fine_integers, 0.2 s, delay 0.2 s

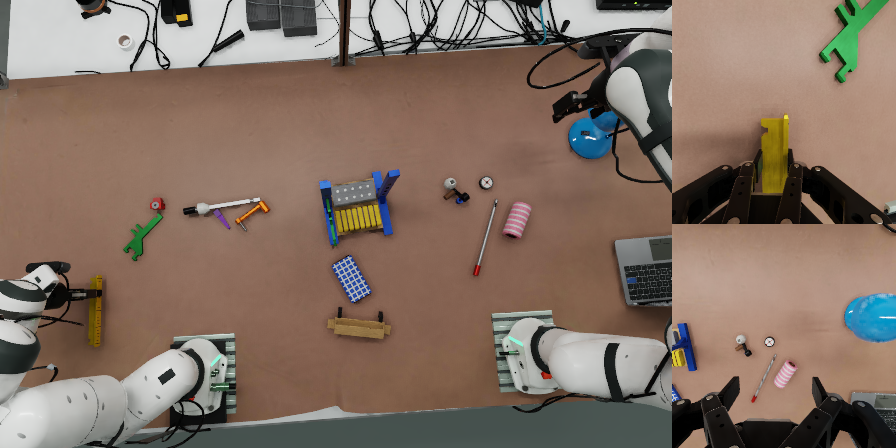R 566 -510 388, -7 0 -100, 4 -100 0, 88. L 233 840 36, -2 -24 -97, -3 -97 24, 33. Camera 237 72 1203, 14 -1 -99, -7 -100 0
56621,-50959,38789,-31360,-703,1053,8820,23305,83976,3589,28945,-461,-189,3273

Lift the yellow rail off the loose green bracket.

56621,-50957,38791,-31360,-702,1052,8820,23088,83965,2122,29006,-467,-329,21
